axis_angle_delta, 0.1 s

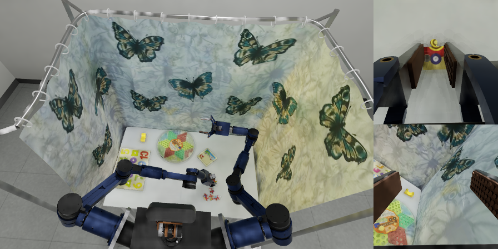R 586 -105 325, 11 99 -1, 75 -7 66, 75. L 344 -223 20, 15 -48 -86, -96 -29 -1, 24. Camera -146 -44 1390, 57 2 -82, 6 -100 2

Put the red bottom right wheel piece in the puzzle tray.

right position: -0.2 0.2 -0.1; rotation: 0.08 0.77 0.64 0.3; gripper: 7.5
left position: 0.0 0.0 -0.2; rotation: -0.42 0.63 -0.65 0.1; gripper: 2.2
